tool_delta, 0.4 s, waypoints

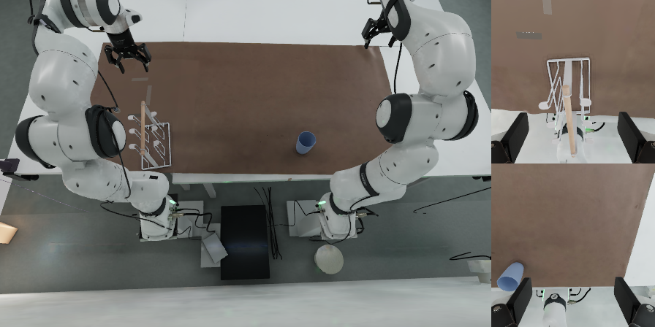R 507 693 744, 5 98 -17, 100 -5 3, 88. L -421 759 677, 2 97 -23, 100 0 8, 88. Camera 1065, 1 93 36, 100 -1 0

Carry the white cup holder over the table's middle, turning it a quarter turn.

L381492589498490495500
